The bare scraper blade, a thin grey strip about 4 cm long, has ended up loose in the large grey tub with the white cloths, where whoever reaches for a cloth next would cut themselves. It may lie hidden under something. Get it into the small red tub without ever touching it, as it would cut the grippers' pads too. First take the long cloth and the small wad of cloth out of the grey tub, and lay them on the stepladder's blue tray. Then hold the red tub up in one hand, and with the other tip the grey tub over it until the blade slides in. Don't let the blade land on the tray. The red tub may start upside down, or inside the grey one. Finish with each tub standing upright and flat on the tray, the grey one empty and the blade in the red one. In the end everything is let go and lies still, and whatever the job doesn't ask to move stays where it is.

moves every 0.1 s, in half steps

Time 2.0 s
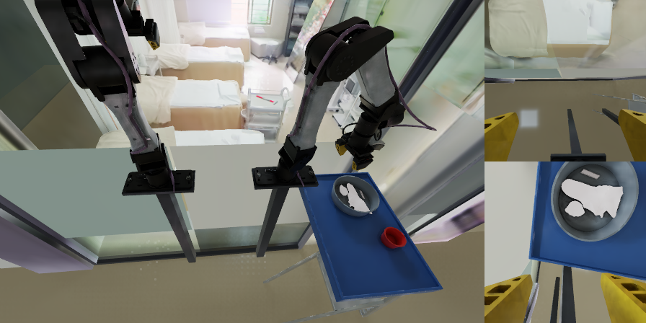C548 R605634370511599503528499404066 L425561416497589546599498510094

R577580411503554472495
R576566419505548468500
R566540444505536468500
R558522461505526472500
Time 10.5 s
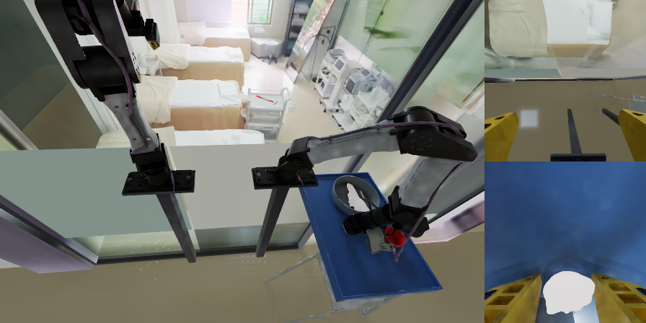C548 R617681332492598520403497476048 L425561416497589546599498510094

R521500490499502494500
R515498491
R504498496
hold
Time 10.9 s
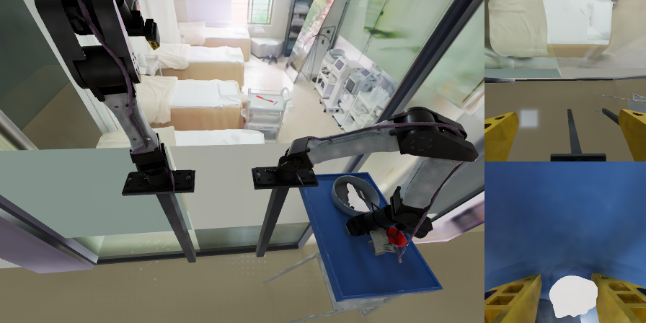C548 R620681330496598519403500476048 L425561416497589546599498510094

R496498502
R496498502
R496498502
R496498502
R496498502
hold
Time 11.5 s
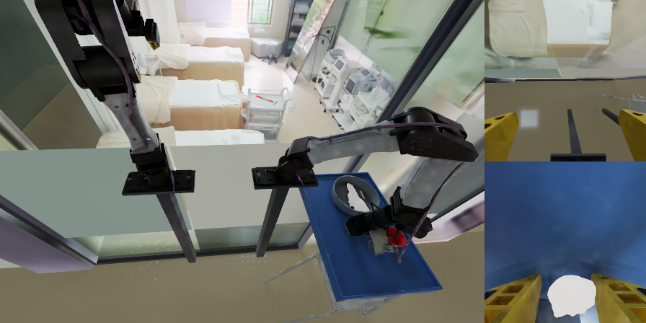C548 R619681331495598519403500477048 L425561416497589546599498510094

hold
hold
hold
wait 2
R502482496
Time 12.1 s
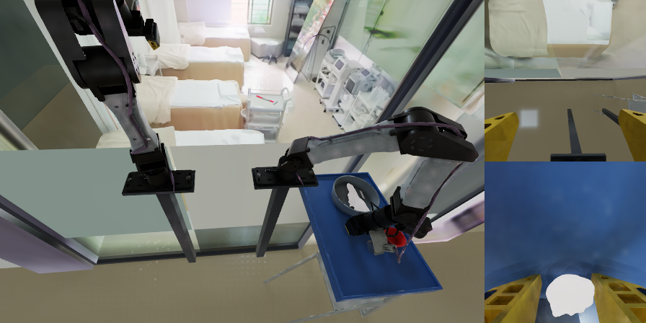C548 R619681331495598519403499477048 L425561416497589546599498510094

R503464492
R508428499494504501500
R520392504486508503500
R534392542474518503516
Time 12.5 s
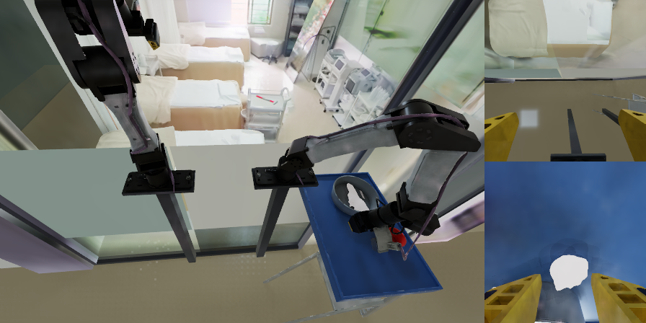C548 R621672331494598518402498481052 L425561416497589546599498510094

R534410580463526508516
R524456619457534510523
R515486630455544508515
R513506610454550497511
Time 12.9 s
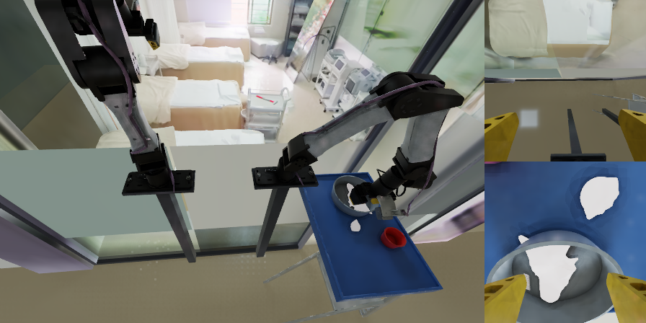C548 R627665352492600501401492490079 L425561416497589546599498510094

R519514588455552488500
R521526548463544486500
R522534520473534487500
R518526498481522488500
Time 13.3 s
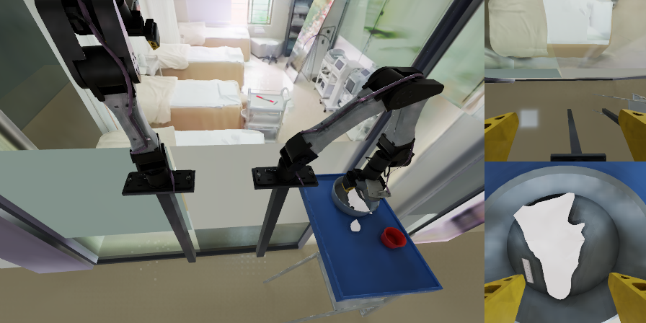C548 R628669364494599489400494507081 L425561416497589546599498510094

R515512487487514491500
R513502489489506491500
R509502489491502493500
R509502491492502495500
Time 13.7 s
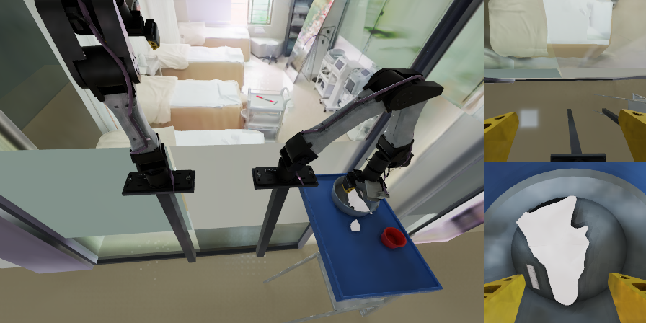C548 R629670363496599487401497512081 L425561416497589546599498510094

R505500490492500497500
R503502492494500497500
R503502494
hold
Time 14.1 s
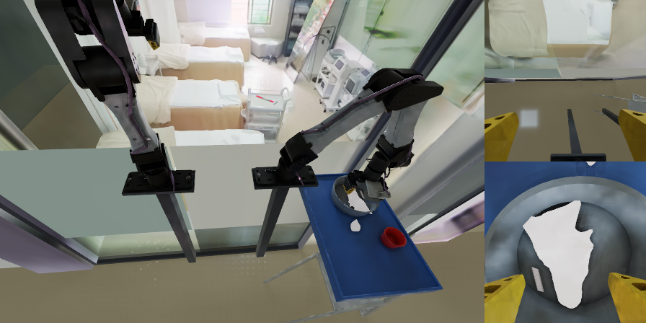C548 R630670362497599484401499513081 L425561416497589546599498510094

hold
R496502500
R494502501
R496502502
R494502501
R496502502
R496502502
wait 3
R498514498498496502500
R498528496496494502500
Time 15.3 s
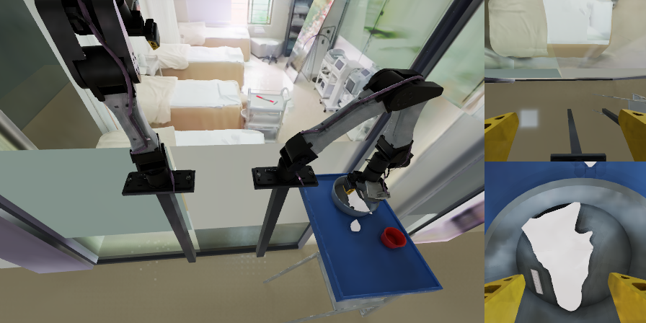C548 R629671361497599483401499513081 L425561416497589546599498510094

R499542492496494502500
R505546490496494500500
R513538493498494496500
R519530494499494494500
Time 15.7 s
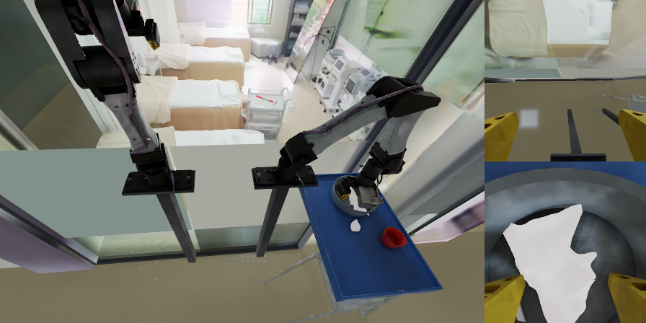C548 R626679361494598482401496511081 L425561416497589546599498510094

R523514494499496492500
R523504494499496494500
R520502496501496494500
R519502496
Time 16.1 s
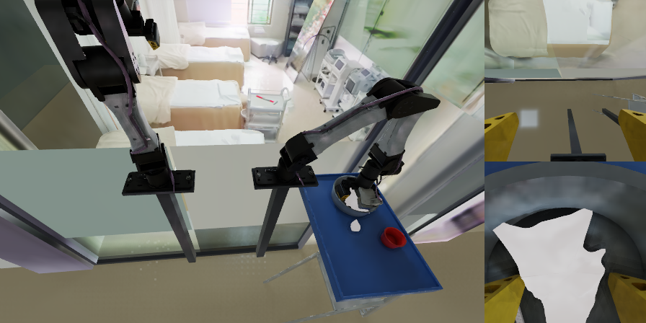C548 R627680360495598482401497510081 L425561416497589546599498510094

R518502498500498496495
R516500498500498496495
R514500499500498496492
R510500499500498498492
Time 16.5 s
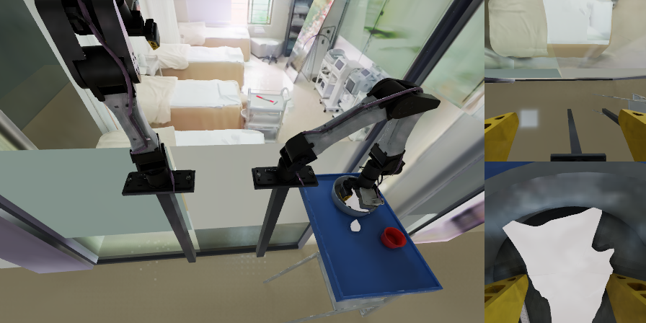C548 R629680360497598481400499509073 L425561416497589546599498510094

R506500499500500498492
R500500498500500500492
R498500500500500500492
R496500500500500502492
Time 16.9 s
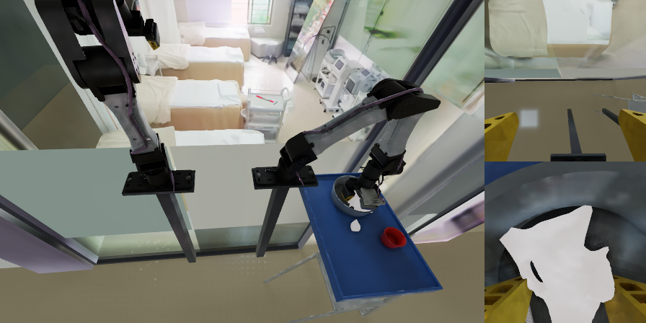C548 R630680360498598482400500509063 L425561416497589546599498510094

R496500500500502502492
R496500500500502502492
R496500500500500502495
R496500500500500502506
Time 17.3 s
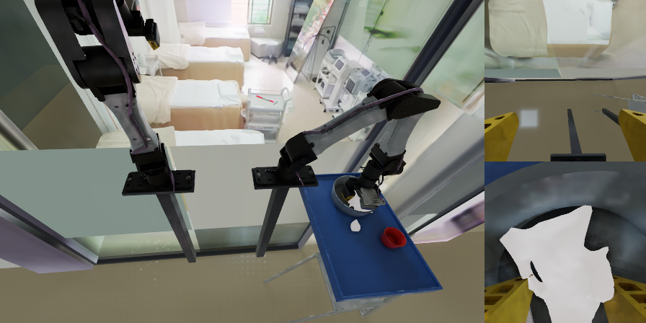C548 R630680360498598482400500509062 L425561416497589546599498510094

R496500500
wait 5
R498484500
R498468500
R498444500
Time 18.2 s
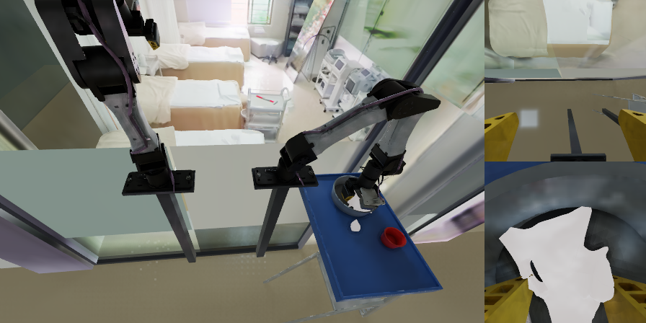C548 R628680360496598481400497509062 L425561416497589546599498510094

R500420500
R510388503503502494500
R516370504503500492500
R512372503501500494500
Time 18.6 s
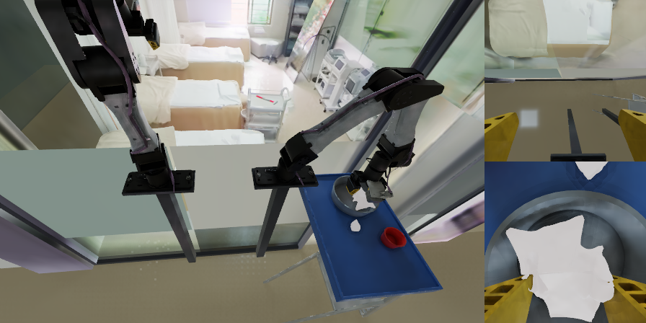C548 R629666360496598481400498509062 L425561416497589546599498510094

R502382500
R498408500
R502424500
R508446501
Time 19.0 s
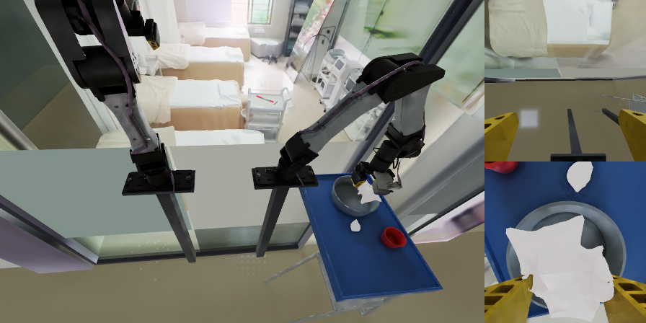C548 R628655360493598481401495509062 L425561416497589546599498510094

R512460503503500492500
R516468504503500490500
R520470504503500488500
R522470504503502488500
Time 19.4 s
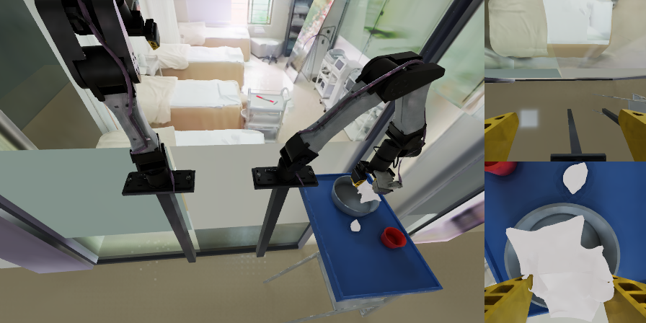C548 R627654360492598481401494509062 L425561416497589546599498510094

R522470504503502488500
R520474504503500490500
R514484503501500492500
R506494503
